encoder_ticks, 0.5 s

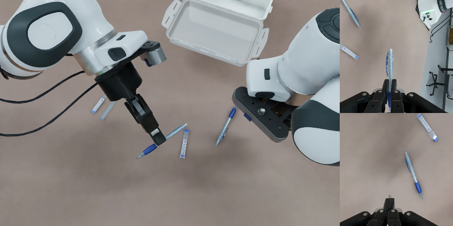R joints 57 0 -13 -151 3 156 -91, 326 -224 91, 6 5 -100, 74 67 8, 2. L joints 19 47 -70 -126 -11 141 25, 252 14 155, -57 -51 -64, -61 -25 75, 8. Camera 0 -3 799, 43 -1 -90, 0 -100 1
2694,2045,1904,326,2077,3818,1018,2,2267,2579,1247,612,1918,3654,2327,8

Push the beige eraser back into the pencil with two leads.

2718,2029,1922,357,2067,3879,960,2,2322,2652,1202,531,1831,3789,2327,5
